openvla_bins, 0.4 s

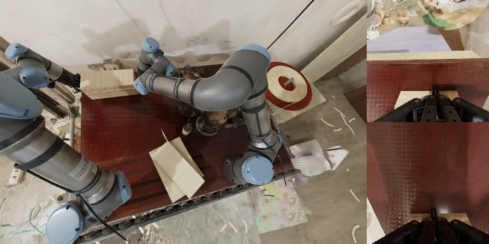R -290 -249 860, -46 36 81, 20 93 -30, 0. L -587 -203 809, 25 24 94, -20 -93 30, 0. Camera 776, 11 -33 -94

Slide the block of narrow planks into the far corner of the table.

126 126 128 128 128 127 0 125 127 128 128 128 128 0
